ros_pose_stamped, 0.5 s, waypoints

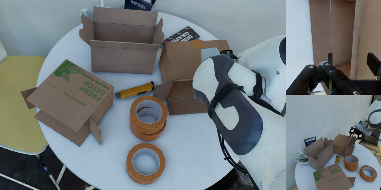R 589 -142 162, 42 4 -91, 90 7 42, 61. Camera 152 183 824, 50 -14 -85, -7 -99 12
pose: {position: {x: 0.5892, y: -0.1422, z: 0.1622}, orientation: {x: 0.664, y: 0.716, z: 0.160, w: 0.146}}
gripper: {position: 0.0612}

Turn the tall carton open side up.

pose: {position: {x: 0.5986, y: -0.1414, z: 0.1441}, orientation: {x: 0.660, y: 0.720, z: 0.160, w: 0.145}}
gripper: {position: 0.0089}
